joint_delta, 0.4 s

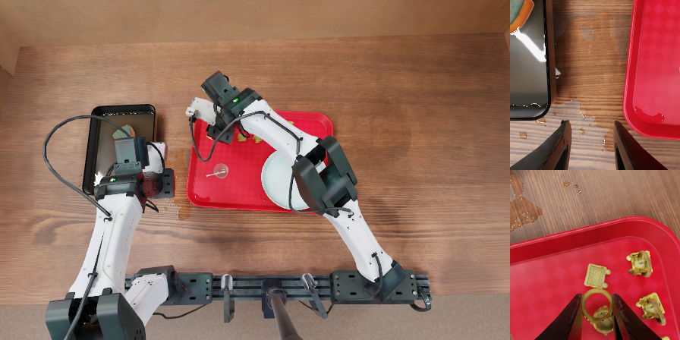R joints 41 144 122 -45 -12 -30, 420 144 56, 17 41 -90, 94 -33 3, 24. L joints 5 70 43 -43 1 5, 258 268 111, 33 0 -94, 0 -100 0, 34. Camera 15 30 928, 31 1 -95, -2 -100 -1

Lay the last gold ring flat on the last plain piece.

R499534496552478505489 L500500500500500500501
